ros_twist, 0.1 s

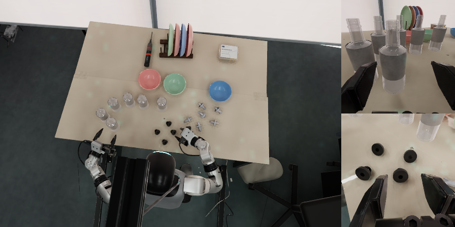R 260 -46 60, 39 78 -49, 89 -46 -2, 45. L 196 313 105, 95 -31 -3, -31 -95 1, 73. Camera -32 -43 1367, 29 4 -96, 15 -99 0

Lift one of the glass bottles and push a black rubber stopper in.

right_twist: {linear: {x: 0.001, y: 0.011, z: -0.009}, angular: {x: -0.02, y: 0.00, z: 0.03}}
right_gripper: {position: 0.043}
left_twist: {linear: {x: 0.010, y: 0.012, z: -0.007}, angular: {x: 0.00, y: 0.00, z: 0.00}}
left_gripper: {position: 0.072}
